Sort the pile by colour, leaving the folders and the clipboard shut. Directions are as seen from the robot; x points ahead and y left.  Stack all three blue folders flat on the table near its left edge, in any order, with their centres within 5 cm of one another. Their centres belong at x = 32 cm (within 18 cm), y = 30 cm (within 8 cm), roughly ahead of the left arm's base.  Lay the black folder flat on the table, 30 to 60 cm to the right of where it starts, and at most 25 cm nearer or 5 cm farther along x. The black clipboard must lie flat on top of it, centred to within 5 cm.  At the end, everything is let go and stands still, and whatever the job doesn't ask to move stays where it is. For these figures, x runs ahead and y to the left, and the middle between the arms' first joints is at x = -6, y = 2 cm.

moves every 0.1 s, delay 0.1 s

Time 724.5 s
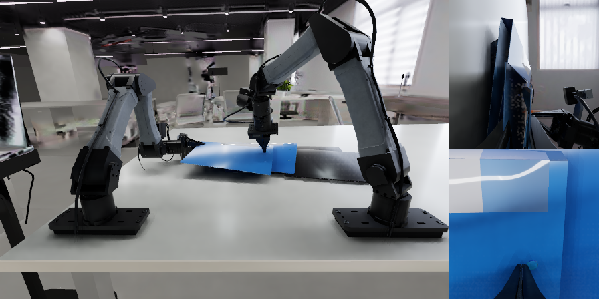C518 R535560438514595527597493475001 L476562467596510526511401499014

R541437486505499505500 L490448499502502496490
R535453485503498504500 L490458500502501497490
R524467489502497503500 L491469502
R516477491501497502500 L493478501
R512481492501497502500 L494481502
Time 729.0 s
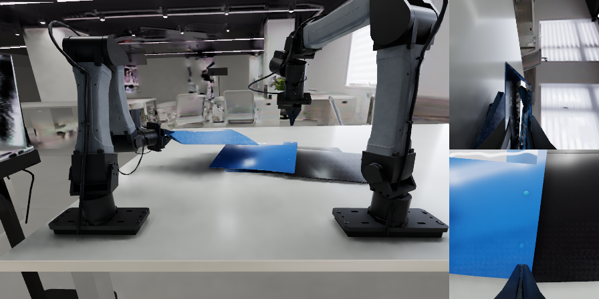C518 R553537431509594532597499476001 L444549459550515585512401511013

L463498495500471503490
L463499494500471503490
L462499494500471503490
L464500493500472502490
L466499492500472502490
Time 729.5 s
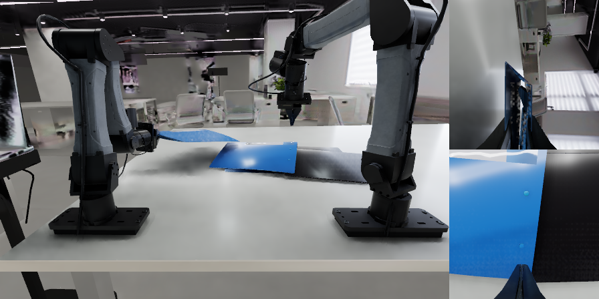C518 R553537431509594532597499476001 L428548457514518597511402516013

L466500491500472502490
L465499490500472501490
L464507489498472501490
L463513488497473500490
L465524488494477499490
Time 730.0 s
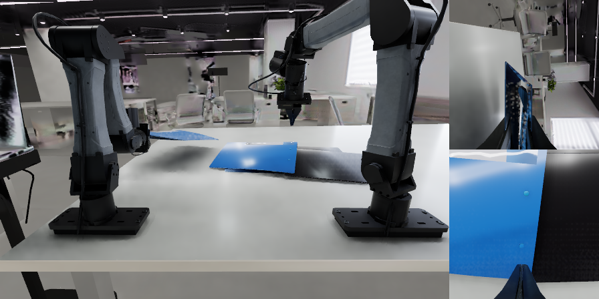C518 R553537431509594532597499476001 L416548454481519596509403521013

L468536487491480498490
L474540488491484498490
L481528490494489499490
L488515493497493499490
L492519496493495496514
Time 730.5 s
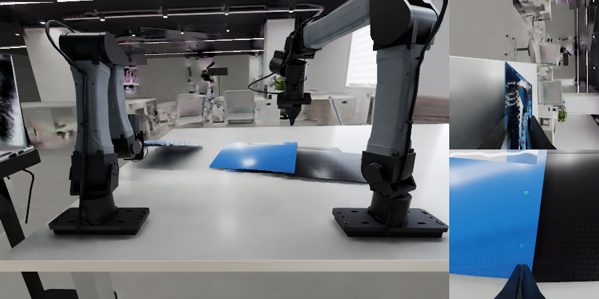C518 R553537431509594532597499476001 L409556451468525591503404528013

L493527499489495492508
L494529502487496490525
L495520507490496489518
L497512503493497489519
L500508497494498490510
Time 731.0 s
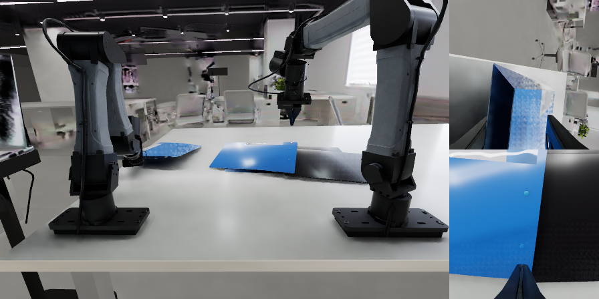C518 R553537431509594532597499476001 L406568450467546582490412546043

L501503487494499493500
L502500480494500495500
L502494477495501497500
L503495474494501497500
L503498480495501499500
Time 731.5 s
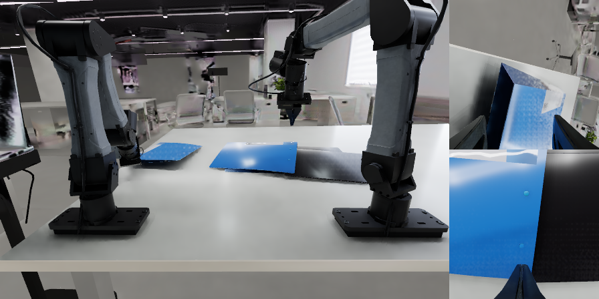C518 R553537431509594532597499476001 L406566443470557577480418553049

L502490484497501500515
L502484483495501500515
L501486487497501501507
L500490497
L500502501
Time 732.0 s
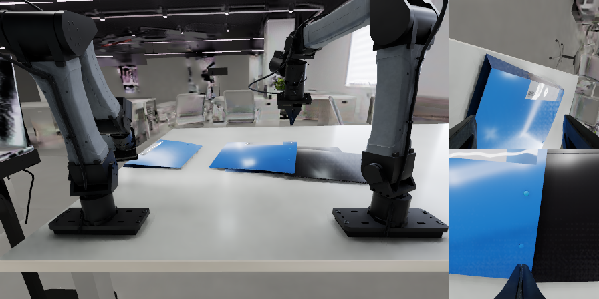C518 R553537431509594532597499476001 L407558438471558576479418554064

L500507500497501501500
L500506500497501501500
L500506500497501501500
L500506500
L500505501
L500504500
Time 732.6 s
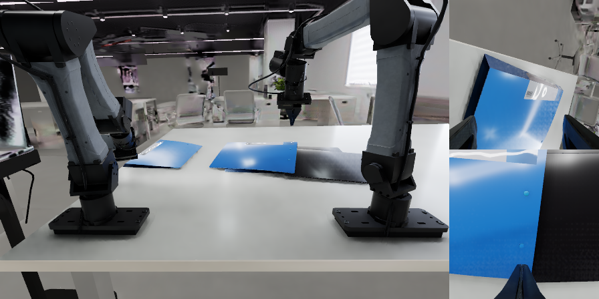C518 R553537431509594532597499476001 L407559438471559575479419555064

L500502500
hold
hold
hold
hold
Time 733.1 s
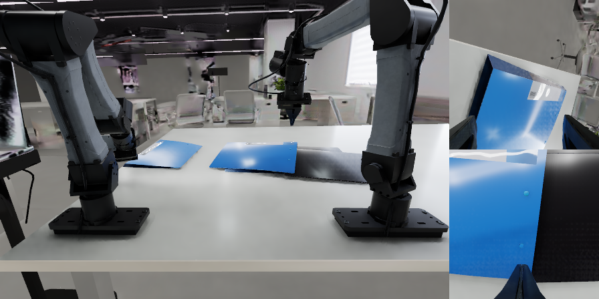C518 R553537431509594532597499476001 L407560438471559575480420556064

hold
R496509512500502500500 L508495504501506500510
R493518523500503500500 L517489509502512499510
R490525530500504500500 L522486511503515498505
R490536530497505499500 L526482513504517498509
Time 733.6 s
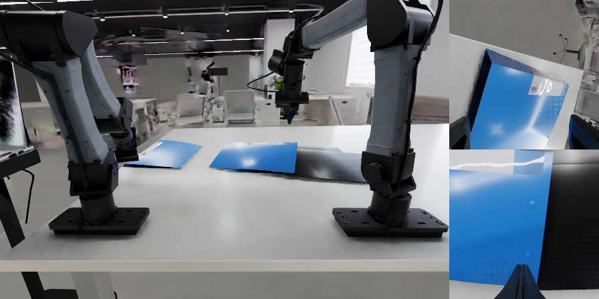C518 R551538437508593535597501475001 L410559440477560576483420558073

R491537531496505499500 L529480514505519498509
R491534530497505499500 L529479514505519498505
R492536530498505499500 L534481515506521498500
R493539530498506499500 L539483517506524498500
R496532520497505499500 L533488512505519498500
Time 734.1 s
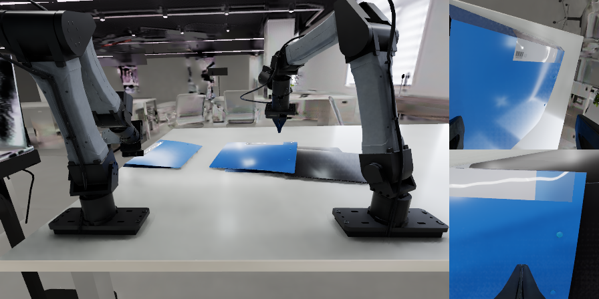C518 R546549450510594534596500470001 L418554446496557582494418557082

R499533511497504499500 L535493513504521498500
R501532508498503499500 L539496514504523498500
R502537505497502499500 L546496518505527498500
R505546498494502498500 L549495518505529497500
R507551493493501497500 L549496516505529497500
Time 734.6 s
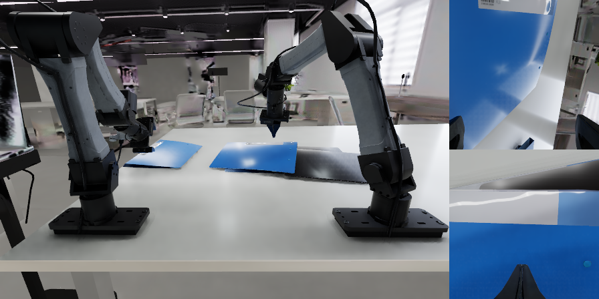C518 R544555456509592537595503469001 L430553453520554582507416553082

R508552490493501497500 L550496515505529497500
R508543490492501497500 L550495514505530497500
R508534489492501497500 L550495514505530497500
R508528491493501497500 L550494513506530497500
R507526491494501498500 L550495512506530497500
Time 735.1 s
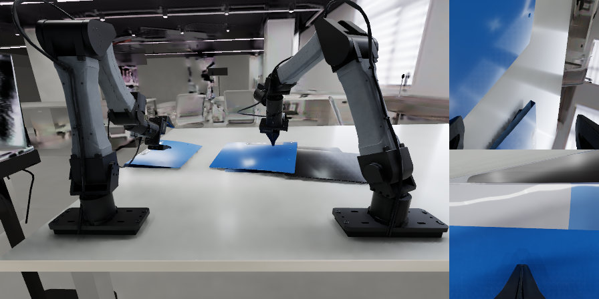C518 R544562455510593536595502468001 L446553462548549573520413545082

R507525491494501498500 L550495511505530497500
R508525491494501498500 L549496510505530497500
R506521492494501498500 L549496509505530496500
R504513495496501499500 L549496508505530496500
R502509496 L549497507505530496500
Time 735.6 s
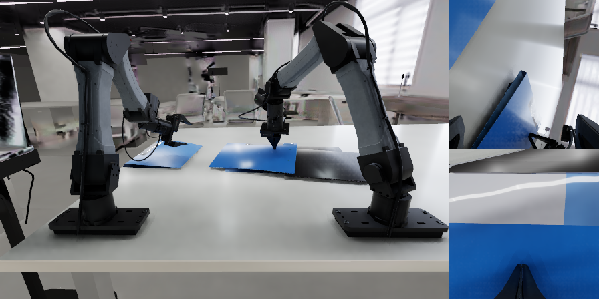C518 R545566454511594533595500468001 L460552470570544556530411534082

R502509496 L548497507506530496500
R502509497 L547503507506530496500
R502508497 L547507506507530496500
R502508497 L545513505507529496500
R502508497 L541515503507527496500
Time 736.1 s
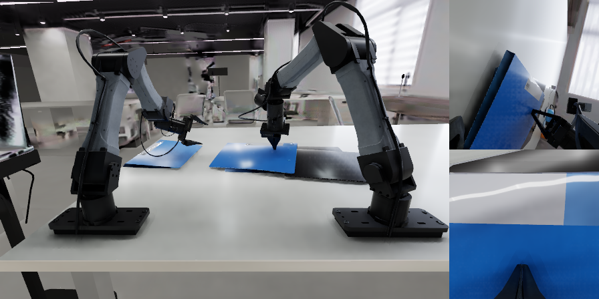C518 R545566454511594533595500468001 L477555478586541530536409520082

R502508497 L533513501507522495500
R502508497 L526512499507517495500
R502508497 L521512497506514496500
R502508497 L518512495504511497500
R502508497 L515511494503509497500
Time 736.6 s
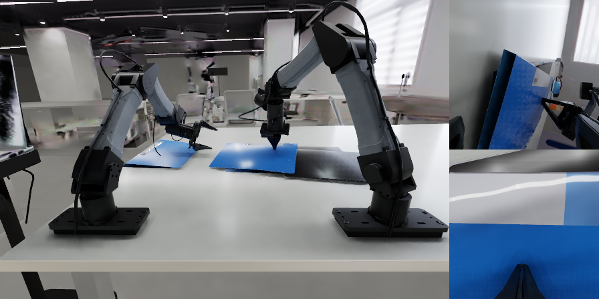C518 R545566454511594533595500468001 L486561481592537513537407507082

R502508497 L512510493501507498500
R502508497 L510510493500505498500
R502508497 L509510494500504498500
R502508497 L509511494500504498500
R502508497 L509512493499504498500
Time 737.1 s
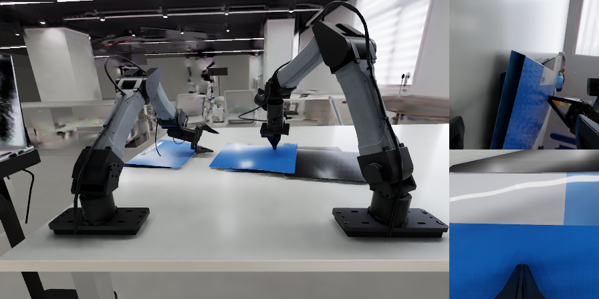C518 R545566454511594533595500468001 L487565481592537510536407504082

R502508497 L509510494500503498500
R502508497 L509506494500503498500
R502508497 L509507493498503498500
R502508497 L508508492497503499500
R502508497 L508507492497503499500
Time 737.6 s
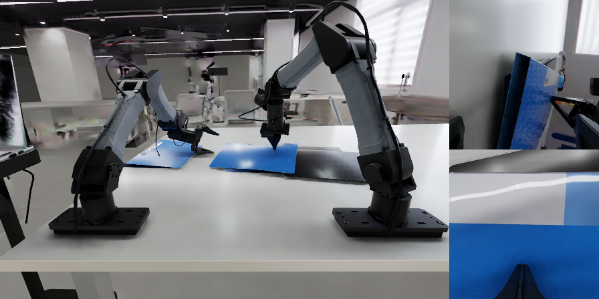C518 R545566454511594533595500468001 L487566482593536511536407502082

R502508497 L508506492498503499500
R502508497 L509506492498503498500
R502508497 L507506493498502499500
R502508497 L504505495
R502508497 L501504497
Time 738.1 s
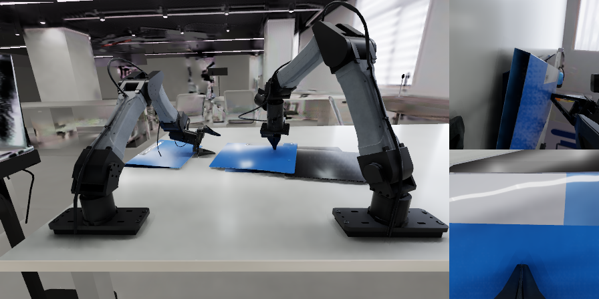C518 R545566454511594533595500468001 L489567480593535508535406501082

R502508497 L500505497
R502508497 L500504497
R502508497 L500505497
R502508497 L500504498
R502508497 L500504498
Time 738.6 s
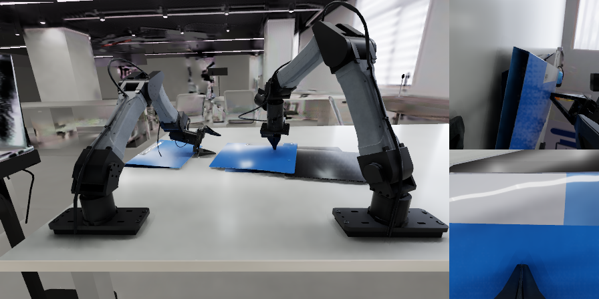C518 R545566454511594533595500468001 L489567480594534508534406501082

R502508497 L500504498
R502508497 L500504498
R502508497 L499504499
R502508497 L499504499
R502508497 L499504500
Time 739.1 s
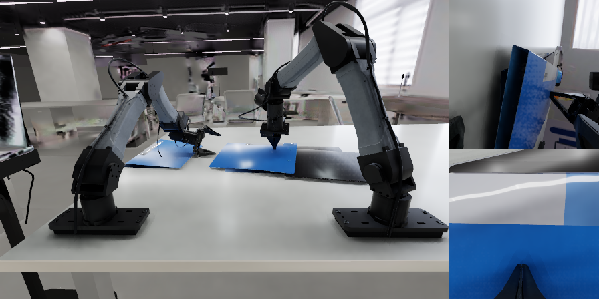C518 R545566454511594533595500468001 L489567480594534507534406502082

R502508497 L507503500498500501500
R502508497 L514502500
R502508497 L520501500
R502508497 L523501501
R502508497 L520501502
R502508497 L517501503
R502508497 L516501504
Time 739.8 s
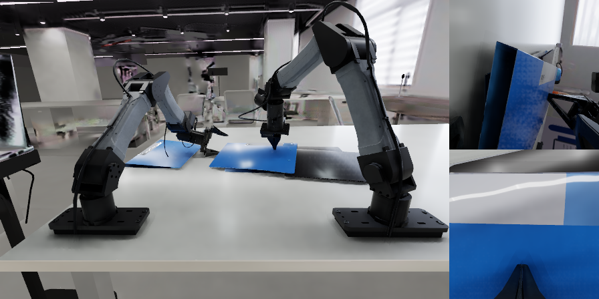C518 R545566454511594533595500468001 L498567478594534505534406502082

R502508497 L515501503
R502508497 L510501504
R502508497 L504501504
R502508497 L497494504504499494500
R502508497 L493487503508499487500
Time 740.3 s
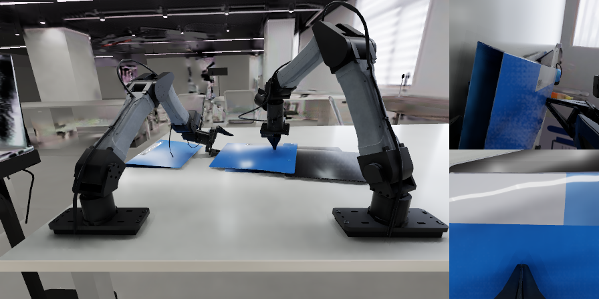C518 R545566454511594533595500468001 L503566478594532507532405500082

R502508497 L490480500506501481500
R502508497 L488478496502503479500
R501508497 L489485496494503486480
R501509496 L492491497489503494480
R501509496 L495488499493503497469
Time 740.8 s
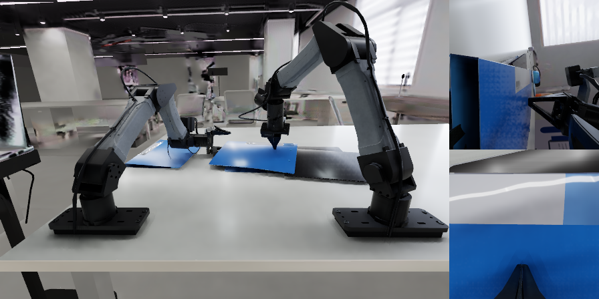C518 R546566454512594533595500467001 L502563478599512510513401489068

R501509496 L497482502500503497478
R501509496 L497482502503503498469
R500510496497500500500 L497481503504503498478
R500511496497500500500 L498479504505503498469
R500512496497500500500 L499476504506503498478
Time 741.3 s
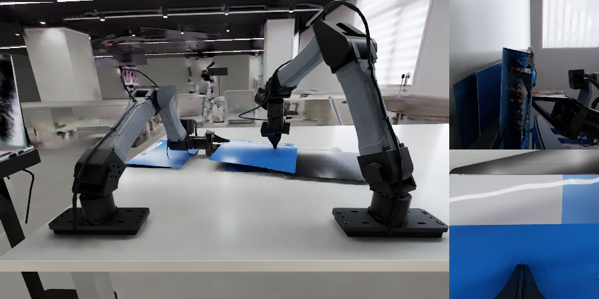C518 R546565454512593534594500467001 L502565478599512510512401497019

R504498493496500500500 L499476504506503498485
R509484491496500500500 L499476504506503497485
R511471492 L499476504506503497485
R520457489 L495466505504503497490
R524443489504499503500 L492457505502502496490
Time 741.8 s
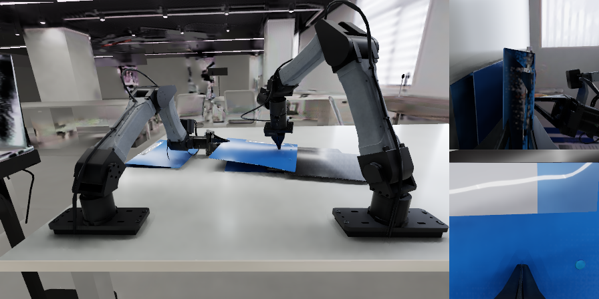C518 R550564450516595526594494466001 L502564477599511509512401496015

R524435491508498505500 L491451505502502496490
R523438488508497505500 L491445506502501496490
R520451486506496504500 L489441507504501496490
R512467488504495503500 L490446507505500496490
R509471490504495503500 L491453506505500497490
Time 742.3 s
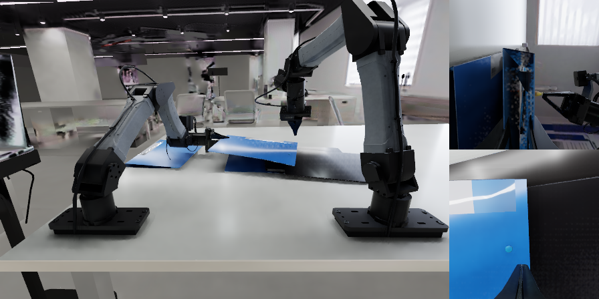C518 R563549445515595528593496463001 L501560477599510506510401501015

R507471490504496503500 L493460505505500497490
R508470490504496503500 L494461505506500497490
R506469492505496503500 L494462505506500497490
R504472493505496502500 L493462505507500497490
R502475494505497502500 L494465505507499498490
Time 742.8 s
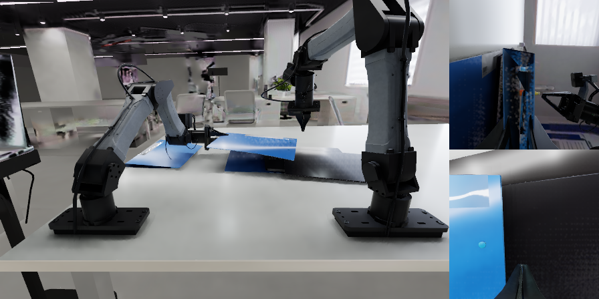C518 R568544442515595527593496465001 L500556478599509506509400501015

R502476494504497502500 L496473504506499498490
R503476494504497503500 L499486502503500499490
R503475495505497503500 L501498501
R501474496506497503500 L501503501
R498476496506497503500 L501503502
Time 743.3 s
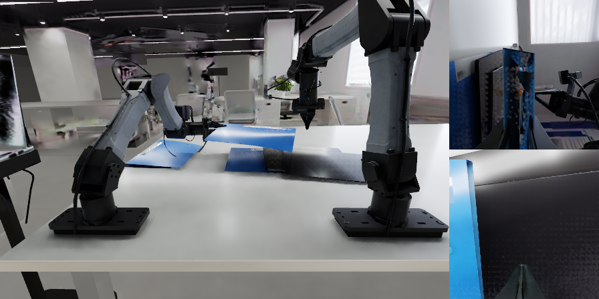C518 R571542440515595526594495465001 L499548478600507506507400496015

R497479497505497503500 L501502502
R496481497505498502500 L501502502
R497482497505498502500 L501502502
R496481498505498502500 L501503502
R496481498505498502500 L500503501
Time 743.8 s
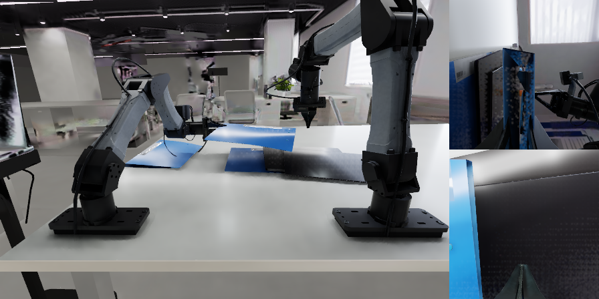C518 R571541440514595527594496465001 L499547479600506506507400496015

R496483499504498502500 L500505501
R497489500503498502500 L500505500
R497494502 L500505500
R497496502 L500505500
R498497502 L500505500
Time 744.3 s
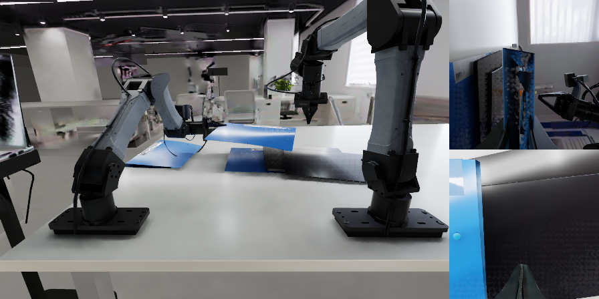C518 R570538439512595530594499467001 L499547479600506506507400496015

R499497502 L500504500
R500497502 L500504500
R500497502 L500504500
R499497502 L500504500
R499497502 L500504500
R500498502 L500504500
L500504500
L500503500
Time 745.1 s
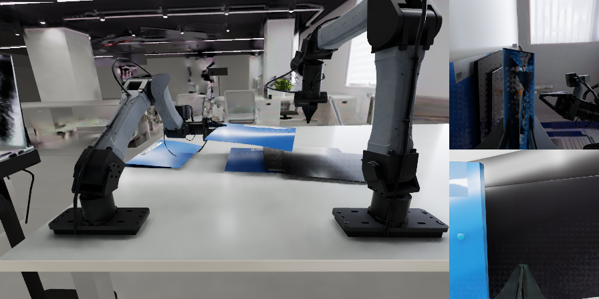C518 R570537439512594531594499467001 L499548479600507506507400496015

hold
hold
hold
R511500490502500499509 L488501496500491501490
R522501481505499498509 L475500492499483502490
R532503469505498497513 L464496490499477503490
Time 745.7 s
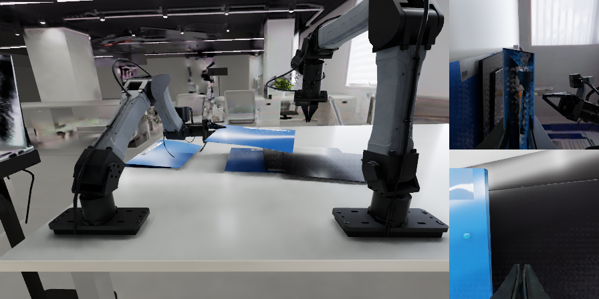C518 R572535439511592536594502467008 L497555476599509512509400503015

R537509464503498496509 L458476494505474502490
R536513464501497496514 L458464497509473502490
R534516464501496496510 L459467496508473503490
R532516465501495497514 L459475494505473503490
R531515465501495497510 L458479494505472503490
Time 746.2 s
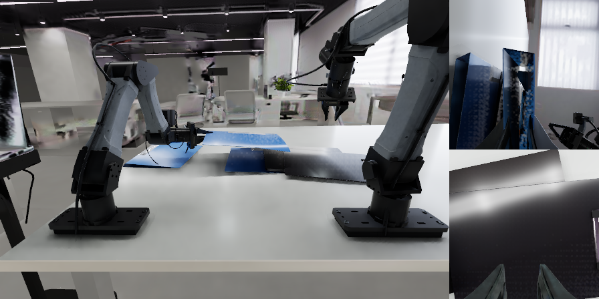C518 R586533428515587547594502467029 L482553472590514540512401508015

R530515466501494497513 L457478494505472503490
R529516466501494497509 L456477494505472503490
R528517466500493498514 L456476494506472503490
R526518467500493499510 L455477493506472504490
R525518469501492499514 L455478492505472504490
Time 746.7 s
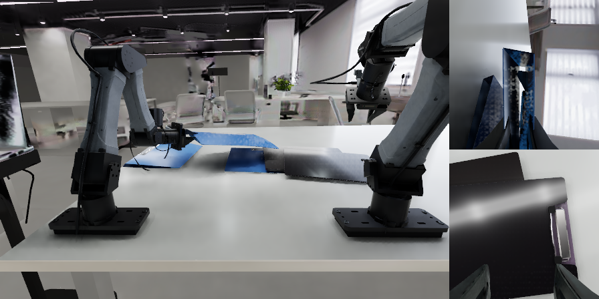C518 R602532415519582555594500467051 L466553467570520568515402514015

R523517470502491499510 L454478492505472503490
R522517471502490500513 L453478492506471503490
R521516472503489500509 L453479491505471503490
R508517484501489502505 L452479490505471503490
R495516494500489503500 L452478490505471503490
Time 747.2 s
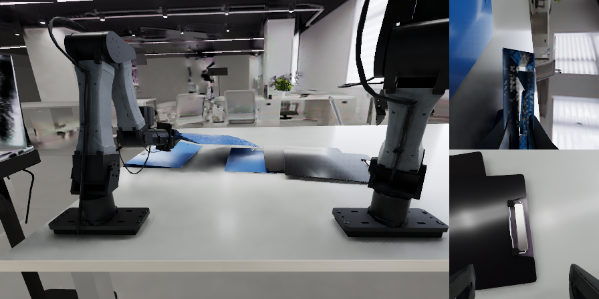C518 R617533402523576560594497467071 L450552461542525587516403520015

R489516500499491504500 L451480489504471503490
R491517499498495505500 L451482488504470502490
R493518498497497505500 L450481487504470502490
R494518497497498505500 L450482486504470502490
R496514498497499504500 L449484485504470502490
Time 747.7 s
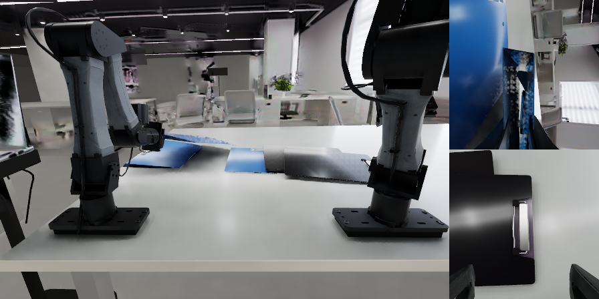C518 R616534402518575563597498475071 L434550456509528596515405527015

R498509499498500503500 L447488484504471502490
R499505499 L448497483503475503490
R499503499 L450503482502478503490
L458506484501483503490
L474506489500489502490
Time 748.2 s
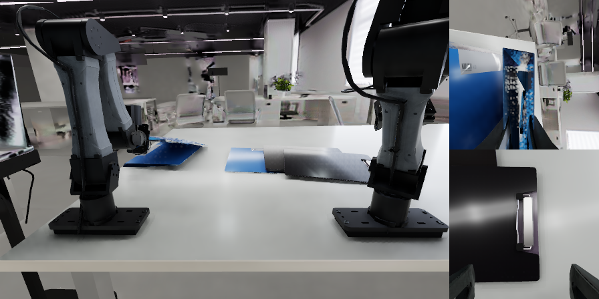C518 R615536401516577562597500476071 L416551451478528593510405530015

L487502492500494502490
L491511495496496499514
L491521497492495495500
L492529500489495492520
L494524505491496490509
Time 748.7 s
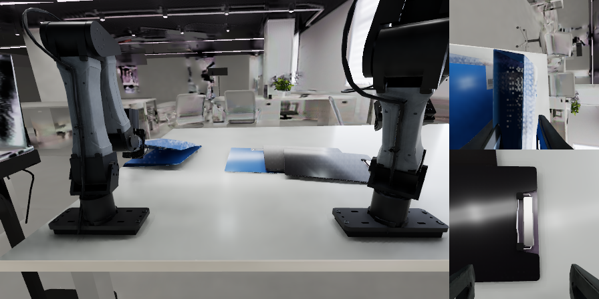C518 R615537401516577562597500476071 L412558449473536589506408538030

L495516505493496490517
L497514502494497490514
L499505491494498492507
L500498482494499493500
L501489475495500495500
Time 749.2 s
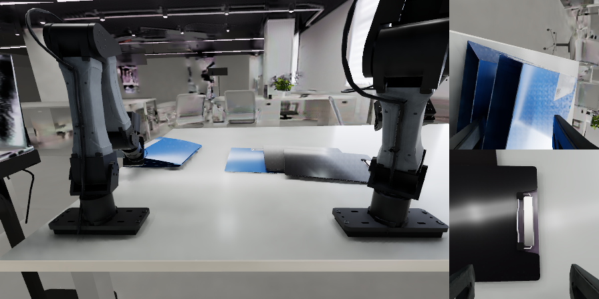C518 R615537401515577562597500476071 L410567446473553580493416554049

L501485474497501496500
L502488481
L501487487501501499515
L502489489500501499515
L501487491501501499507
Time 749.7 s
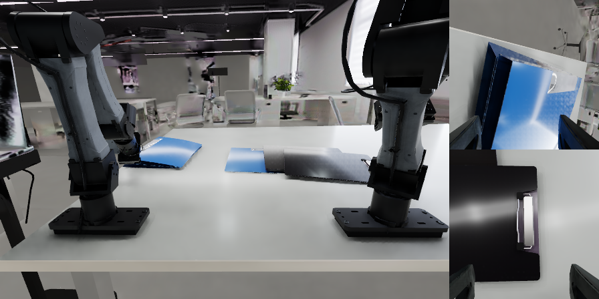C518 R615537401515577562597500476071 L411563439475559577490420559064

L501486494
L500488495
L500487496
L500485498
L500484499503501500500
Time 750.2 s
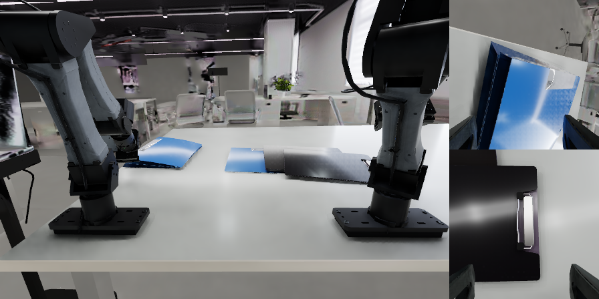C518 R615537401515577562597500476071 L411560436475560576489420559064

L500484501503501500500
L500485503504501500500
L500488504504501500500
L500490503504501501500
L499490503503501501500
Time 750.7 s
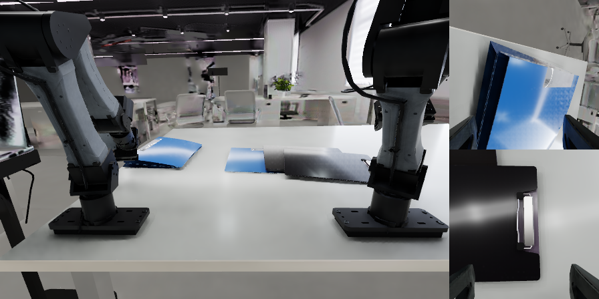C518 R615537401515577562597500476071 L411559436476560576489421560064

L499490503503501500500
L500491503503501500500
L501494502
L501498501
hold
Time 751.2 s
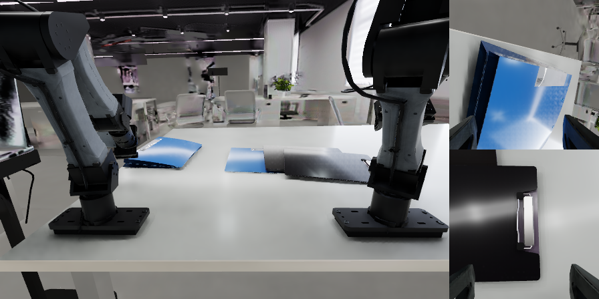C518 R615537401515577562597500476071 L411556436476558578489419557064

hold
R503512508498500503500 L508494504501505500516
R505524517497499506500 L516488508502510499516
R506533523496499507500 L522483511502514499507
R501527517496499506500 L519488508502512499500
